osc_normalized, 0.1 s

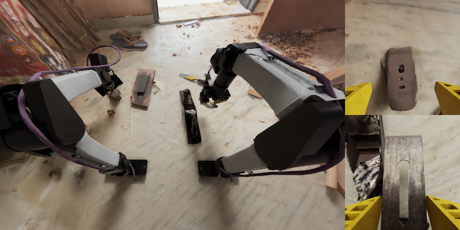R 308 -185 144, -6 1 -100, 12 -99 -2, 55. L 436 383 100, 43 46 -78, 74 -67 1, 80. Camera 53 1 570, 39 1 -92, 1 -100 0

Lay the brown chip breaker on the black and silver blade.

[0.000, 0.000, 0.000, 0.000, 0.000, 0.000, 0.67, 0.000, 0.001, -0.003, 0.000, 0.000, 0.000, -0.69]
